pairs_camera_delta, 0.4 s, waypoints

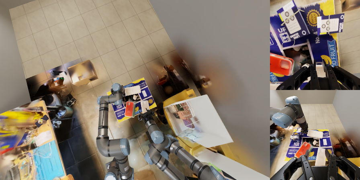R 72 183 999, -25 -42 87, 92 -39 7, 60. L -124 27 1301, 14 17 98, -19 -96 20, 26. Camera 1343, -1 -19 -98

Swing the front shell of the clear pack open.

R: position x=-98 y=-24 z=+143 rotation rx=+11.4 ry=-4.8 rz=+1.0 grip=-36 | L: position x=-56 y=+35 z=-29 rotation rx=+0.2 ry=-2.5 rz=-11.8 grip=-26
